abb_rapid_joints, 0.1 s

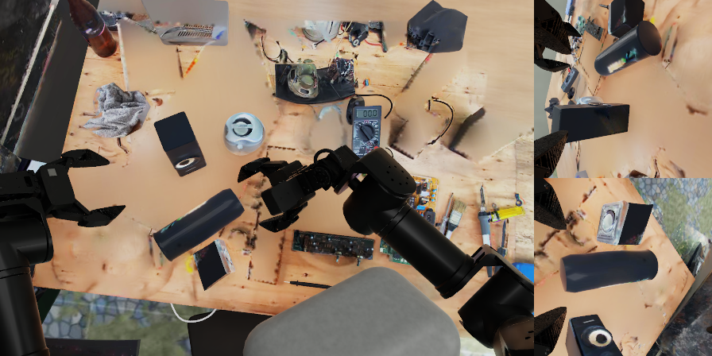R joints -15 -18 37 -92 32 5 67, 373 50 111, 2 66 -75, 93 27 26, 92. L joints -14 36 2 -83 170 -11 89, 444 289 192, 11 -70 -70, 98 21 -5, 92. Camera 164 49 1202, 23 -5 -97, -20 -98 0
T_ROB_R: MoveAbsJ [-14.7,-17.7,36.8,-92.4,31.5,5.0,67.0], vmax, fine, tool0;
T_ROB_R: g_MoveTo 92.4;
T_ROB_L: MoveAbsJ [-13.6,35.7,2.1,-82.7,170.3,-10.7,89.3], vmax, fine, tool0;
T_ROB_L: g_MoveTo 92.4;

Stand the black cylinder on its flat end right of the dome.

T_ROB_R: MoveAbsJ [-18.3,-16.5,39.8,-88.9,30.7,4.1,67.0], vmax, fine, tool0;
